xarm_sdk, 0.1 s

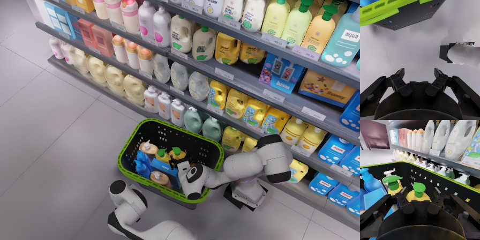R 370 -130 397, 77 -53 -36, -52 -84 12, 74. L 322 304 444, -5 2 -100, -100 3 5, 85. Camera -166 485 1991, 36 -42 -83, -76 -65 0
right.set_servo_cartesian([369.6, -130.1, 397.0, 160.6, -67.9, -13.9])
right.set_gripper_position(744)
left.set_servo_cartesian([321.8, 303.9, 444.1, 177.1, 1.0, -92.0])
left.set_gripper_position(850)

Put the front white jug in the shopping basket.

right.set_servo_cartesian([365.5, -140.7, 488.7, 163.6, -70.8, -17.1])
right.set_gripper_position(743)
